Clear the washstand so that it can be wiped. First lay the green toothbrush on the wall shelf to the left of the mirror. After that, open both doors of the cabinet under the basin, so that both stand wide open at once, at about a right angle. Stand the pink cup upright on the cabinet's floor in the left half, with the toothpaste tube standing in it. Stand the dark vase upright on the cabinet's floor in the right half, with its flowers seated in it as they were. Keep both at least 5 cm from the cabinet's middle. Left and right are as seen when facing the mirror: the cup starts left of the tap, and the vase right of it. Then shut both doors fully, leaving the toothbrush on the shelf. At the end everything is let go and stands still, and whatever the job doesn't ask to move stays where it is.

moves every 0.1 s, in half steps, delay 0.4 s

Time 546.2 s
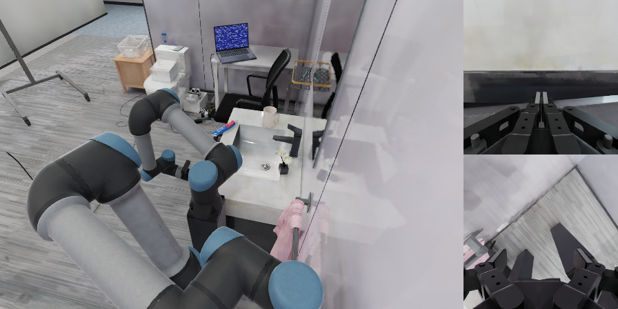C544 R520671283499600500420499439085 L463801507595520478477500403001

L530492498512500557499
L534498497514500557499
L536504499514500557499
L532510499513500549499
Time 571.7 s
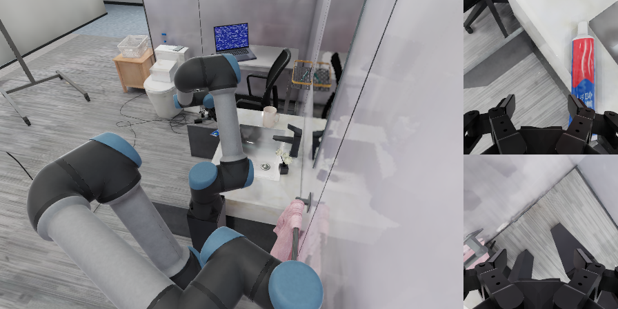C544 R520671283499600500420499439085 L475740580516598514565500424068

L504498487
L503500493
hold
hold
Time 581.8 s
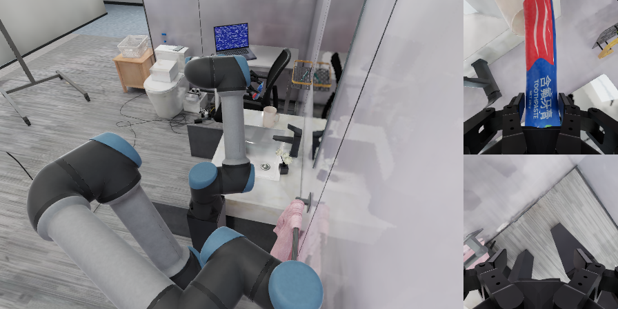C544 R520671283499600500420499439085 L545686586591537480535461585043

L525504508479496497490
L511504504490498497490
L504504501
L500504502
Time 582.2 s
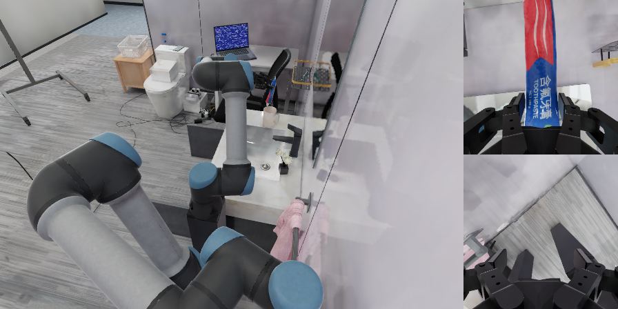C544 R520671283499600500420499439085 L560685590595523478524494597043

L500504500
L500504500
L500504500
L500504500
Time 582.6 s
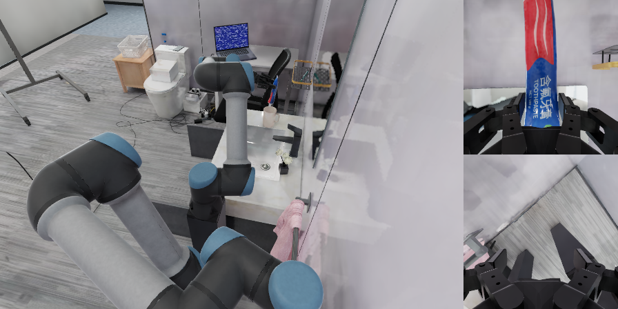C544 R520671283499600500420499439085 L561685590595521478523498597043

L498504500
L498504500
L498504500
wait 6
L500508500
L502530502501500504490
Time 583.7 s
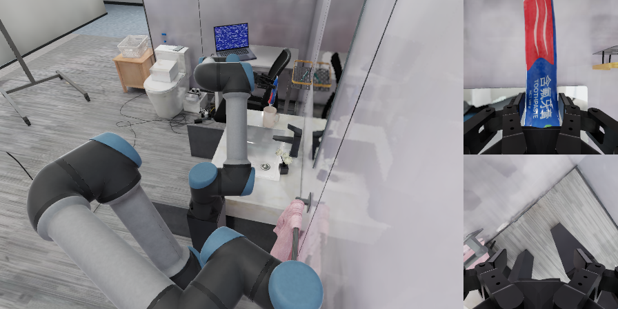C544 R520671283499600500420499439085 L561686590595521478523498597043

L506562501501502510490
L510598501502502514490
L514628498503504518490
L516648496505502521490
L517656491505502523490
L517652489505500521490
L515634490505498520490
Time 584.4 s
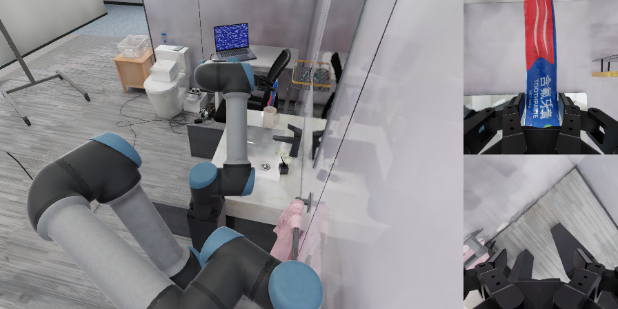C544 R520671283499600500420499439085 L562693591594525478523498597043

L513602490504498516490
L509568491501498510490
L507540493501500506490
L505522493
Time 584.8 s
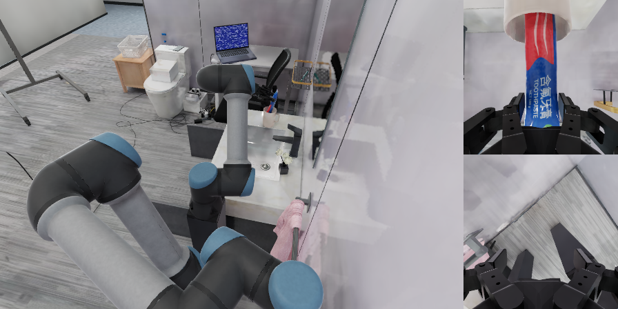C544 R520671283499600500420499439085 L563711591592534478524498597043

L503512495
L503508495
L503504495
L503504495
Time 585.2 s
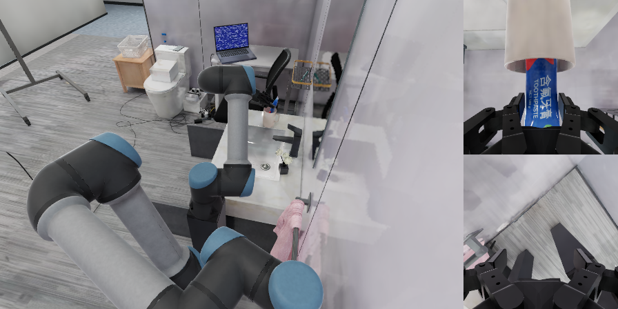C544 R520671283499600500420499439085 L564719590590537479523498597043

L503502495
L503502495
L503502495
L504502497
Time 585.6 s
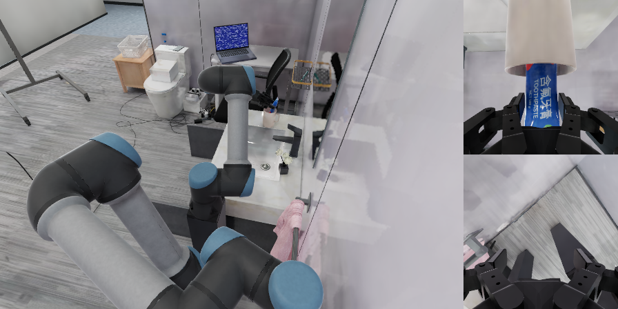C544 R520671283499600500420499439085 L564720590590538479524498597043

L504502497
hold
L502500498500500500540
L500500498500500500540
L500500500500500500540
L500500500500500500540
L500500500500500500534
L500500500500500500519
L500500500500500500505
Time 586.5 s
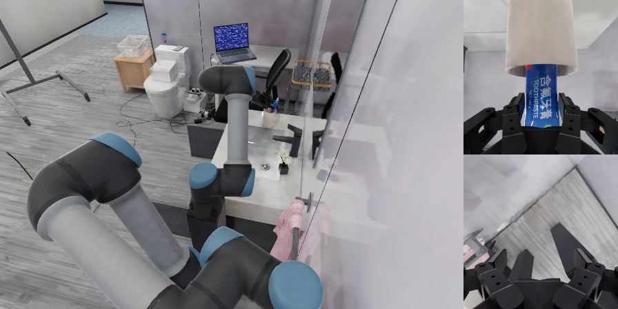C544 R520671283499600500420499439085 L565720589590538479524498597058

hold
hold
hold
L453524513501498508500
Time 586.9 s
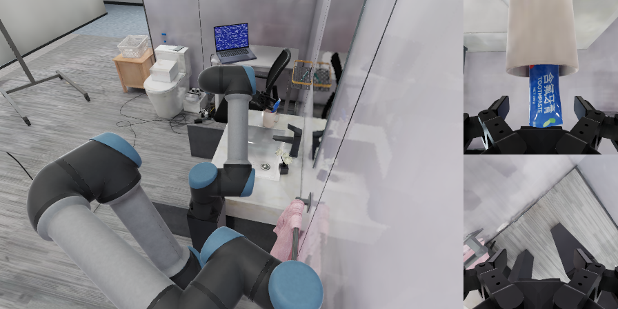C544 R520671283499600500420499439085 L565720589590538479524498597084

L367572533503498524500
L320594542503498532500
L340584537502498528500
L383560527501498520500
L430534516502498512500
L463516509
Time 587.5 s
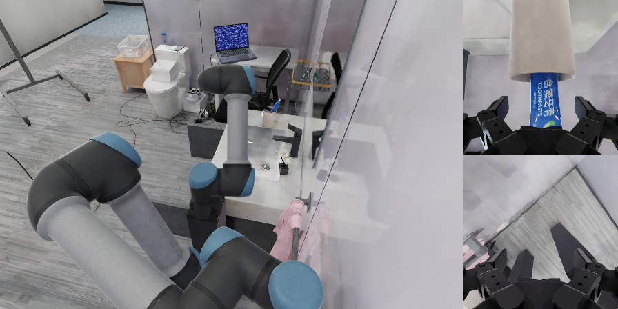C544 R520671283499600500420499439085 L557725591588542479523499597085

L481506507
L490502503
L494502501
L496500501
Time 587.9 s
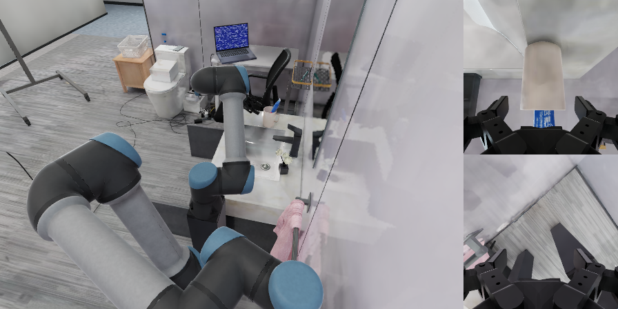C544 R520671283499600500420499439085 L543732594584550480523500597085

hold
hold
hold
L520512497
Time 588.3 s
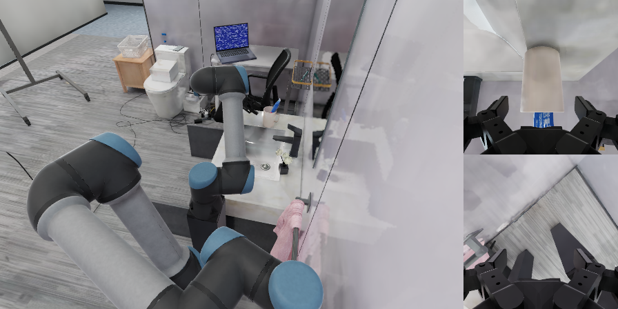C544 R520671283499600500420499439085 L542732595584550481522500597085

L565536489
L612558478
L625564472
L603552475
L570534482
L541520488
L521510493
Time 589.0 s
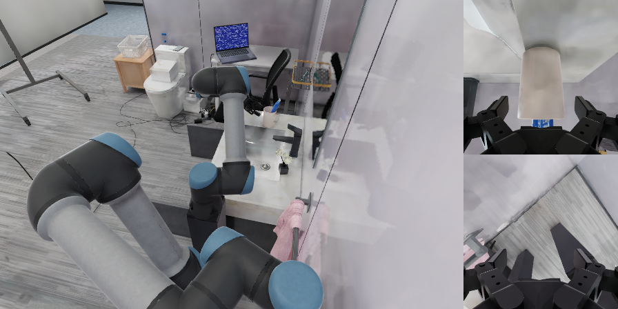C544 R520671283499600500420499439085 L550736594584551481522500597085

L512506496
L508504497
L506502497
L504502497
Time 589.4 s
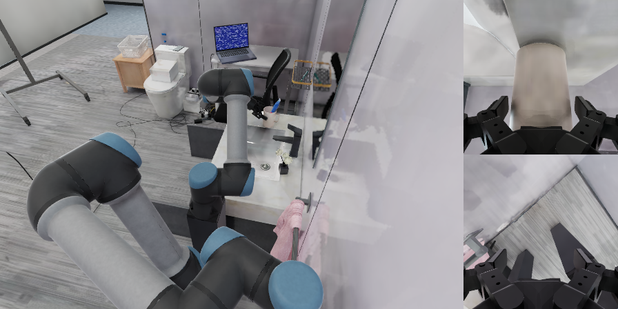C544 R520671283499600500420499439085 L558740592584551481522500597085

L504502497
L504502497
L504502497
L504502497
L504502497
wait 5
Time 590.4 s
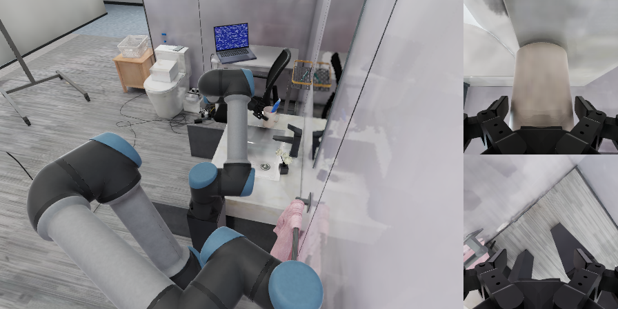C544 R520671283499600500420499439085 L558741591584550481522500597085

hold
L500498502500500500460
L500498502500500500460
L500498502500500500460
hold
L500498502500500500460
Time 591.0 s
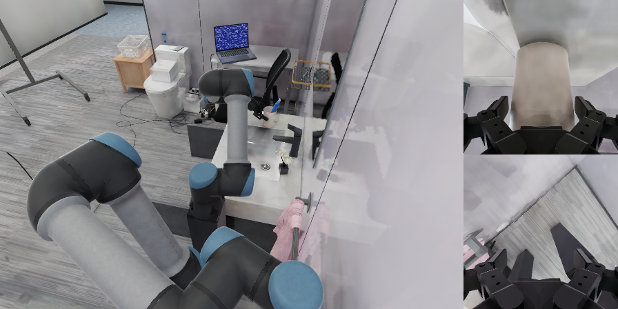C544 R520671283499600500420499439085 L559741591584550481522500597085

L500498502500500500460
L500486502500500500460
L498474502
L498462502
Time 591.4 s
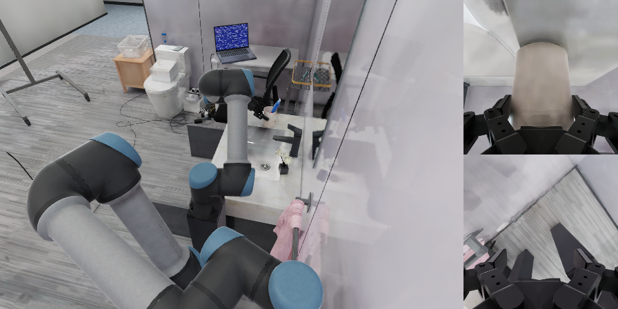C544 R520671283499600500420499439085 L559741591584550481522500597074

L498456502
L498450502
L498446502
L498444502
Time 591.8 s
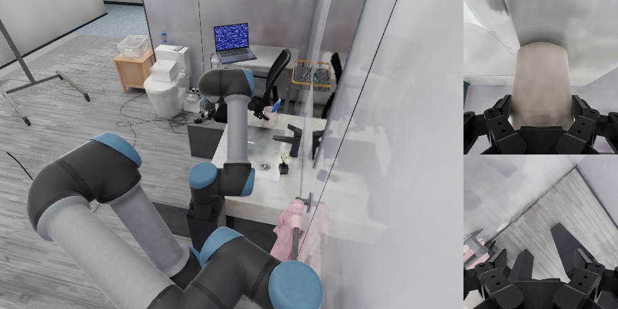C544 R520671283499600500420499439085 L559739591584550480522501597074

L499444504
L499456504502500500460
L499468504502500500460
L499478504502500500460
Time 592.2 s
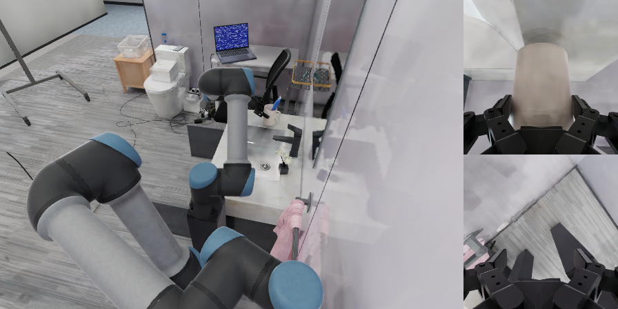C544 R520671283499600500420499439085 L559735591584550480522501597069

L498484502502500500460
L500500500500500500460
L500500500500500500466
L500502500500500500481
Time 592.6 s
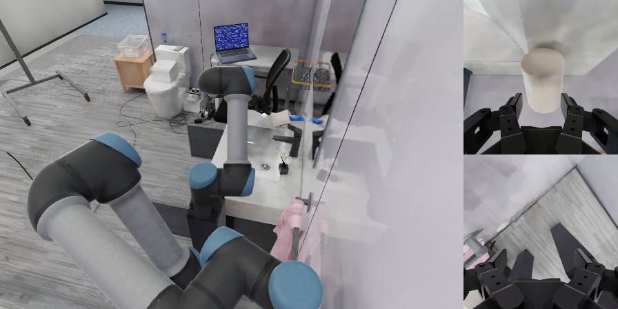C544 R520671283499600500420499439085 L559731591584550480522501597044

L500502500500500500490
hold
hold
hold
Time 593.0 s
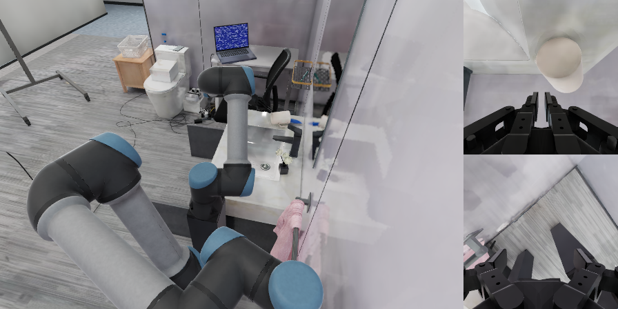C544 R520671283499600500420499439085 L559730591584550480522501597003

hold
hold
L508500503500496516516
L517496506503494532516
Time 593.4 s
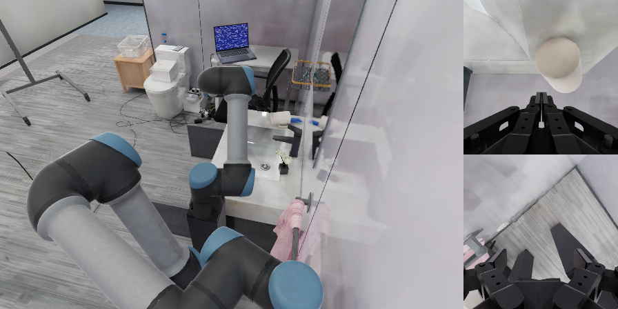C544 R520671283499600500420499439085 L559731591584550480522501597001

L523494507503490546533
L529490508504488556533
L532490510505488560536
L532488512505486562533
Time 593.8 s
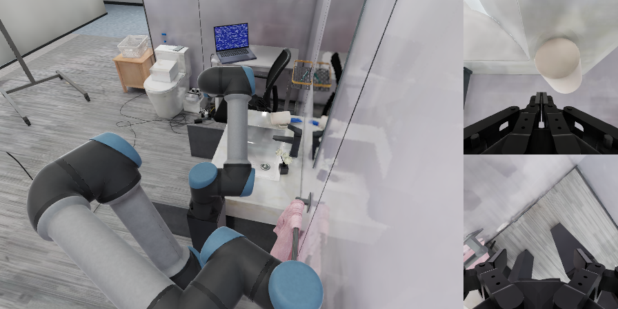C544 R520671283499600500420499439085 L559731591583552481522501598001

L532486513505486564533
L532486513507486564529
L532486513507486564526
L532488513508486566523
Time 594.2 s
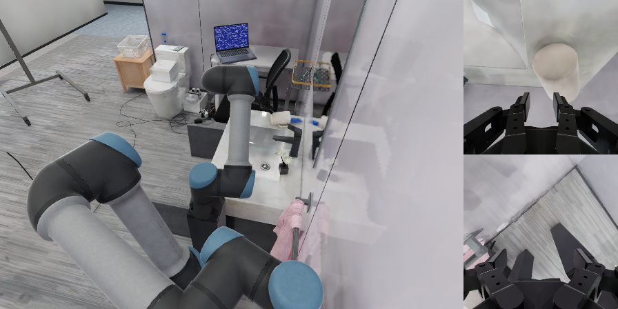C544 R520671283499600500420499439085 L563731592569570484517505598035

L532490513508486566518
L530494512505486564517
L523496509505490550507
L521500507505490546510
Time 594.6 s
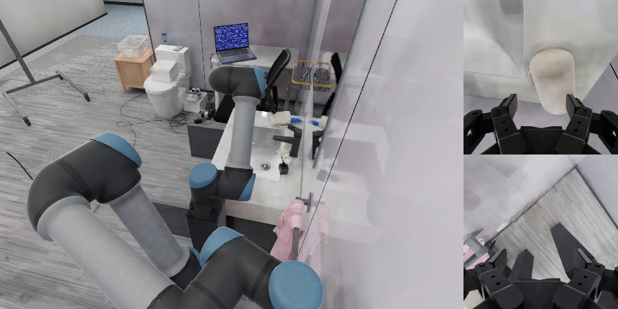C544 R520671283499600500420499439085 L567730593546588490509507599069

L521502507504492544500
L519504505504492540500
L519506505502492540500
L517508506502492538500
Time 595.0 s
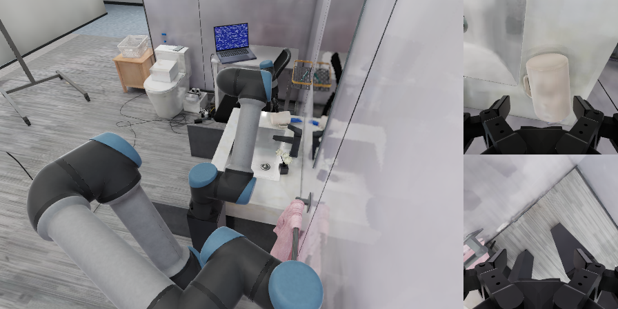C544 R520671283499600500420499439085 L571730595525597493503506600081

L517508506501492536500
L515508504503494532500
L513506504502494530500
L513506504502494528500
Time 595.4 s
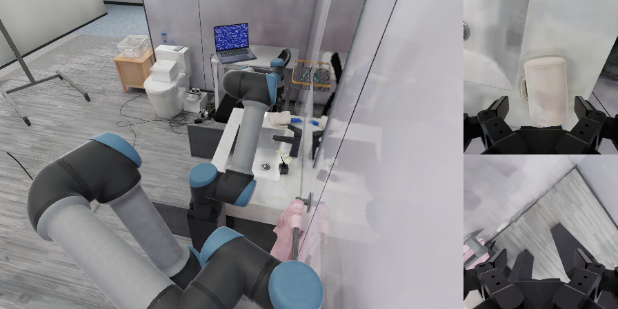C544 R520671283499600500420499439085 L573730595511599495499505600084

L510506503502494526500
L510506503501496524500
L508506503501496522500
L508504503501496520500
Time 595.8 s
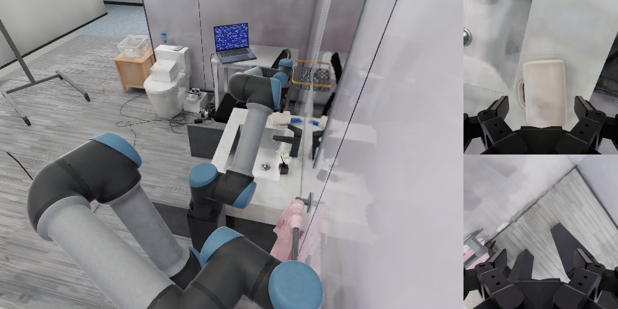C544 R520671283499600500420499439085 L575731596496600496496504600084

L506504501500496516500
L506502501500498514500
L504502501502498514500
L504502501502498514500
